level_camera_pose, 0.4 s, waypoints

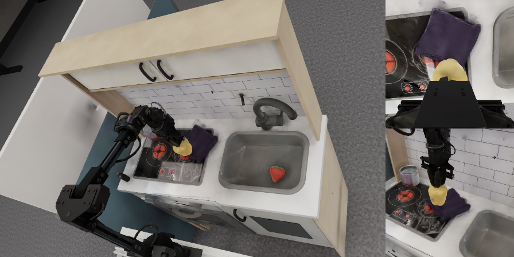R -408 649 447, 0 100 0, 92 0 -39, 4. Camera 767, -40 74 54, 88 48 0
R398662362500600500592500461004

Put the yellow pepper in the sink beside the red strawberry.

R428666359500600501594500466000
